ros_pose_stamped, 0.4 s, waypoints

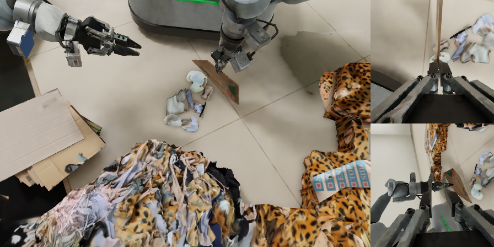R 351 -143 307, 0 95 -30, 0 -30 -95, 25. L 255 78 131, -7 -6 -100, 67 -74 0, 3. Camera 731 1 752, -41 -2 -91, -10 99 3
right_pose: {position: {x: 0.3507, y: -0.1431, z: 0.3073}, orientation: {x: -0.807, y: 0.001, z: -0.001, w: 0.590}}
right_gripper: {position: 0.0249}
left_pose: {position: {x: 0.2546, y: 0.0778, z: 0.1308}, orientation: {x: 0.932, y: 0.360, z: -0.044, w: 0.017}}
left_gripper: {position: 0.0028}

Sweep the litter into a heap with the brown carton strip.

right_pose: {position: {x: 0.3507, y: -0.1431, z: 0.3073}, orientation: {x: -0.807, y: 0.000, z: -0.001, w: 0.590}}
right_gripper: {position: 0.0256}
left_pose: {position: {x: 0.2043, y: 0.0662, z: 0.1290}, orientation: {x: 0.870, y: 0.490, z: -0.045, w: 0.029}}
left_gripper: {position: 0.0000}
